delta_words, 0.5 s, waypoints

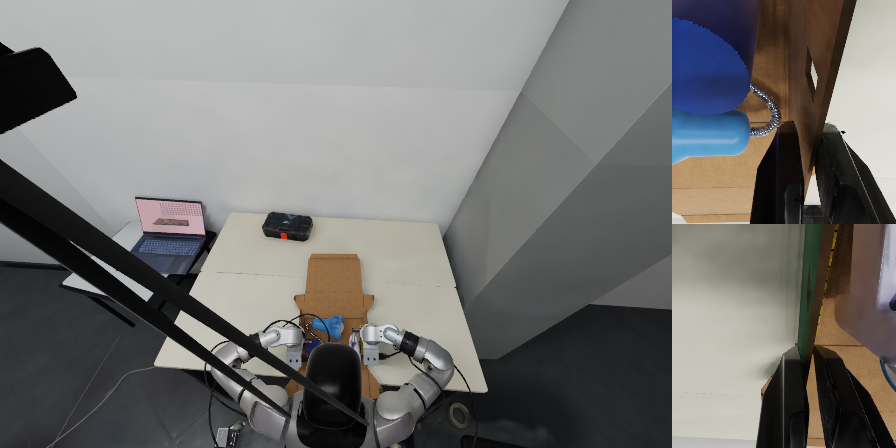R 116 944 346, 3 94 33, -100 3 0, 8. L -132 947 343, -3 94 34, -100 -3 0, 8. Camera 1034, 0 72 69, 100 0 0

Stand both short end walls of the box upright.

R left 2 up 1 away 1 tipleft 1 close 2 L right 3 up 2 away 1 tipaway 1 cw 1 tipright 1 close 2
